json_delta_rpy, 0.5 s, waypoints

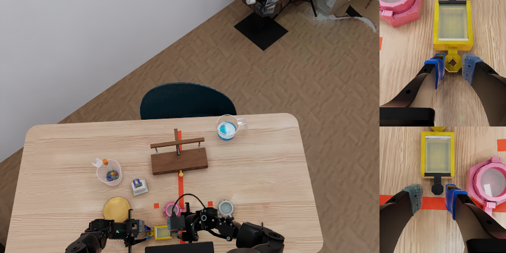R 171 19 50, -1 57 -82, 100 2 0, 28. L 171 130 20, 2 -80 -59, -100 -2 0, 22. Camera -29 -26 1299, 44 -2 -90, -6 -100 -1

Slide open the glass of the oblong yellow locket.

{"right": {"position": {"x": 3.7, "y": 3.2, "z": -23.8}, "rotation": {"roll": 0.5, "pitch": 0.3, "yaw": 0.1}, "grip": 0.28}, "left": {"position": {"x": -1.5, "y": 1.2, "z": -1.7}, "rotation": {"roll": 0.9, "pitch": 0.3, "yaw": -0.1}, "grip": 0.00}}
